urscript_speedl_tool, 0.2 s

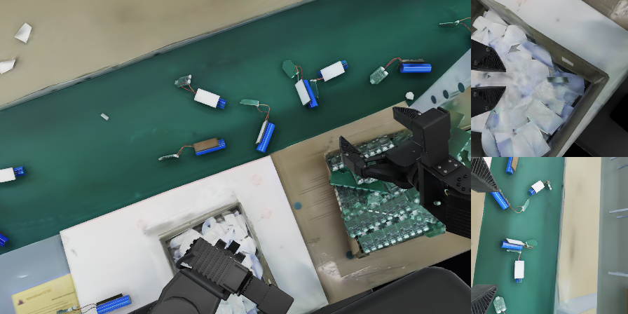R 231 819 268, -41 60 69, 87 3 49, 108. L -23 951 14, 1 100 1, -55 1 -84, 21. Camera 1030, 0 97 24, 100 0 0

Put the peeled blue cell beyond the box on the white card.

speedl(in_tool([0.000, 0.000, 0.000, 0.00, 0.00, 0.00]), a=5) # right
rq_move(0) # right
speedl(in_tool([-0.006, -0.013, -0.094, 0.00, 0.00, 0.00]), a=5) # left
rq_move(203) # left
